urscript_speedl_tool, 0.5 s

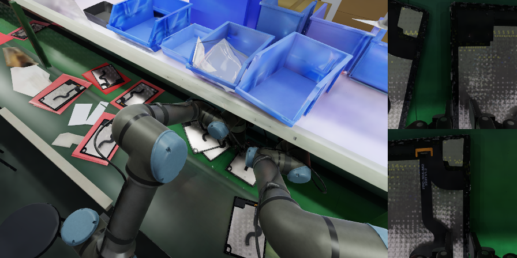R 335 955 526, -19 97 13, 78 23 -59, 21. L 223 955 609, 18 98 -13, 78 -22 -58, 22. Camera 975, 0 78 62, 100 0 0

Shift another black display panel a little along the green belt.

speedl(in_tool([0.001, 0.002, 0.010, 0.00, 0.00, 0.00]), a=5) # right
rq_move(197) # right
speedl(in_tool([0.000, -0.003, 0.011, 0.00, 0.00, 0.00]), a=5) # left
rq_move(192) # left
